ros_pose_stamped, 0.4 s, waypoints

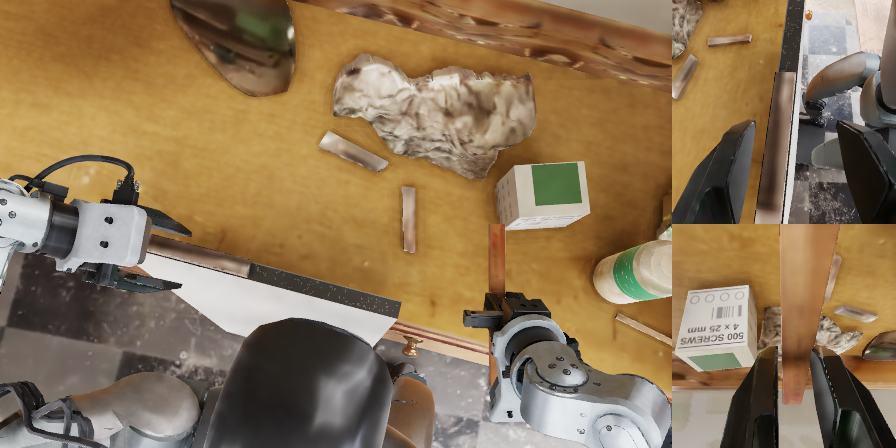R 203 -141 173, 47 20 -86, -27 96 7, 15. L 142 179 210, 9 -76 -64, -99 -13 1, 46. Camera 101 3 897, 17 5 -98, 29 -96 0
right_pose: {position: {x: 0.2026, y: -0.1412, z: 0.1732}, orientation: {x: -0.124, y: 0.957, z: 0.069, w: 0.254}}
right_gripper: {position: 0.0150}
left_pose: {position: {x: 0.1417, y: 0.1790, z: 0.2104}, orientation: {x: 0.682, y: -0.596, z: 0.315, w: 0.285}}
left_gripper: {position: 0.0459}

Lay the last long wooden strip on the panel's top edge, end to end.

right_pose: {position: {x: 0.1932, y: -0.0953, z: 0.1931}, orientation: {x: -0.361, y: 0.890, z: 0.142, w: 0.241}}
right_gripper: {position: 0.0000}
left_pose: {position: {x: 0.1415, y: 0.1790, z: 0.2104}, orientation: {x: 0.682, y: -0.595, z: 0.315, w: 0.286}}
